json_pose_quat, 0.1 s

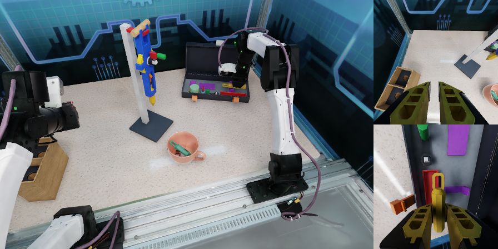R 491 -361 67, 12 7 -99, 92 -38 8, 22. L 248 286 277, 77 1 -63, 0 -100 0, 15. Camera -225 73 694, 64 -17 -75, -26 -96 0
{"right": {"position": [0.491, -0.361, 0.067], "rotation": [0.004, 0.827, 0.557, 0.070], "gripper": 0.022}, "left": {"position": [0.248, 0.286, 0.277], "rotation": [0.003, -0.904, -0.001, -0.427], "gripper": 0.015}}

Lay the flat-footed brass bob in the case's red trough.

{"right": {"position": [0.480, -0.359, 0.069], "rotation": [-0.010, 0.829, 0.557, 0.053], "gripper": 0.000}, "left": {"position": [0.249, 0.286, 0.277], "gripper": 0.014}}
